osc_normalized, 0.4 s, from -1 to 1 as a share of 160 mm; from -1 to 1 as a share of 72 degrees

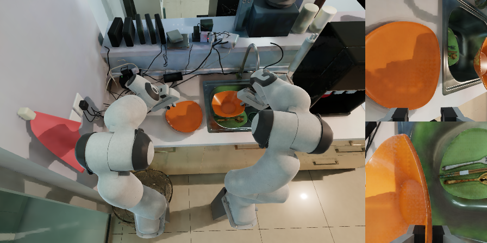R 481 -342 145, 11 57 -81, -14 -80 -58, 5. L 487 84 183, -4 -60 -80, -4 -80 60, 28. Camera -143 48 1095, 50 -2 -87, -9 -100 -2

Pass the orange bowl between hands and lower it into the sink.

[0.011, -0.448, -0.025, -0.250, -0.004, -0.075, 1.00, 0.112, 0.169, -0.060, 0.074, -0.005, 0.024, 0.29]
